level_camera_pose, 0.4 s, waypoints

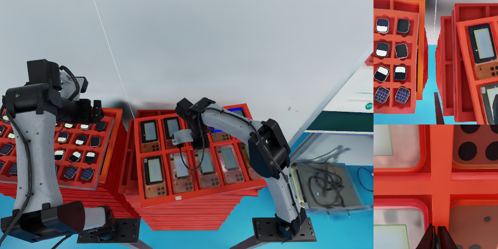R 48 812 427, 0 100 -1, -18 0 98, 4. L -313 559 404, 2 87 49, 100 -2 -1, 98. Camera 873, 0 84 55, 100 0 0
R512703357500600499482500598004 L422640351502587549600498499098

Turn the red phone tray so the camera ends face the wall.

R511697355499600501487499599000
